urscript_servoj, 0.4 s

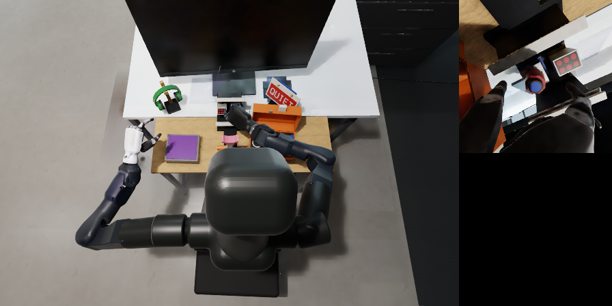R joints -53 -28 61 -4 -77 4 17, 509 8 107, 70 5 -71, 29 89 34, 82, tips 18 72 175, 19 167 186, 0 92 117, -19 97 119, -36 103 117. L joints 4 67 -12 -22 4 -3 35, 387 322 246, 66 -70 -28, 59 25 77, 58, tips -5 84 166, -4 156 177, 10 97 113, 24 100 112, 41 104 109. Camera -16 19 1138, 31 1 -95, 0 -100 -1
servoj([-0.9213, -0.4888, 1.0647, -0.0716, -1.3377, 0.0718, 0.3053]) # right
rq_move(43) # right
set_thumb([0.018, 0.072, 0.175]) # right
set_index([0.019, 0.167, 0.186]) # right
set_middle([0.000, 0.092, 0.117]) # right
set_ring([-0.019, 0.097, 0.119]) # right
set_little([-0.036, 0.103, 0.117]) # right
servoj([0.0640, 1.1610, -0.2066, -0.3836, 0.0774, -0.0527, 0.6146]) # left
rq_move(102) # left
set_thumb([-0.005, 0.084, 0.166]) # left
set_index([-0.004, 0.156, 0.177]) # left
set_middle([0.010, 0.097, 0.113]) # left
set_ring([0.024, 0.100, 0.112]) # left
set_little([0.041, 0.104, 0.109]) # left

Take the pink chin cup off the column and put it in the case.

servoj([-1.0967, -0.5969, 0.9769, -0.3268, -0.9249, -0.0962, 0.5939]) # right
rq_move(20) # right
set_thumb([0.018, 0.071, 0.175]) # right
set_index([0.019, 0.169, 0.185]) # right
rq_move(88) # left
